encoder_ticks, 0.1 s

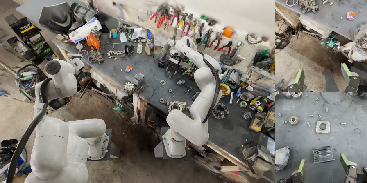R joints 138 -72 -124 -65 -31 83 -136, 599 -344 55, -51 35 -78, 57 82 0, 81. L joints 5 -62 5 -161 1 126 9, 347 352 390, 45 0 -89, -1 -100 0, 88. Camera -198 -9 1207, 46 -1 -89, -2 -100 0
3621,1226,637,1309,1699,2990,500,81,2100,1339,2105,214,2062,3476,2154,88

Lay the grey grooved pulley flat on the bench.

3614,1224,637,1292,1696,3006,505,81,2100,1339,2105,214,2062,3476,2154,88
